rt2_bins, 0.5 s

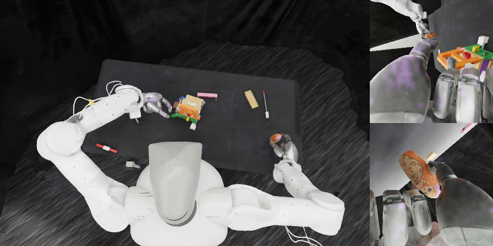R 334 -502 71, 65 39 -65, -49 87 3, 32, tips -45 -77 198, -46 -121 201, -24 -78 98, -3 -82 92, 18 -87 80. L 403 65 268, -54 -63 -56, 77 -10 -64, 36, tips -47 71 198, -46 115 198, -25 75 101, -5 78 96, 15 80 86. Camera 42 -27 1288, 30 1 -96, 2 -100 -1

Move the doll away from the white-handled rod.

0 117 125 124 128 128 128 255 128 128 128 128 128 128 128 128 128 128 128 128 128 128 128 128 128 128 128 128 128 152 128 128 128 128 128 128 128 128 128 128 128 128 128 128 128
